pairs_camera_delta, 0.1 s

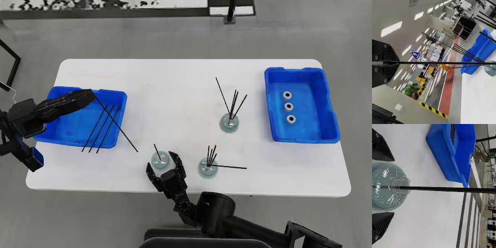R -99 129 855, -43 -56 70, 87 -46 17, 80. L -235 -67 549, 86 -41 30, -48 -48 73, 3. Camera 856, -3 -39 -92

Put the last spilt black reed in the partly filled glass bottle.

R: position x=+0 y=+0 z=+0 grip=-21 | L: position x=+40 y=+44 z=-2 rotation rx=+12.9 ry=+1.9 rz=+14.9 grip=-3
